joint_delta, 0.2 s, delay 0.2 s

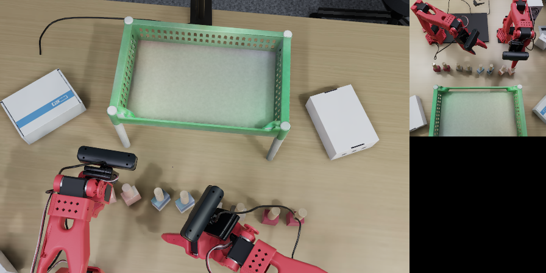R joints -62 -15 26 49 40, 115 26 89, 25 44 -86, 23 -89 -39, 53. L joints 4 -24 19 89 -5, 168 179 102, 11 0 -99, -97 20 -11, 42. Camera 4 7 831, 36 1 -93, 6 -100 2

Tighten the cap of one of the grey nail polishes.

R613586271804217492 L654131762464255501
